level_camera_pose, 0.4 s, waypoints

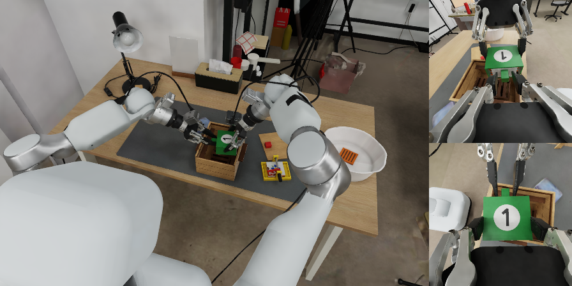R 46 814 710, -50 86 6, 10 0 99, 80. L 0 805 713, 82 58 -7, -9 1 -100, 30. Camera 968, 0 75 66, 100 0 0
R511704427450586506510500599080 L500701428582558493491501400030

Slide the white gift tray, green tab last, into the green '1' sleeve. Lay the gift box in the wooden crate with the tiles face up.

R511703427450586506510499599039 L498700428581558493491502400036
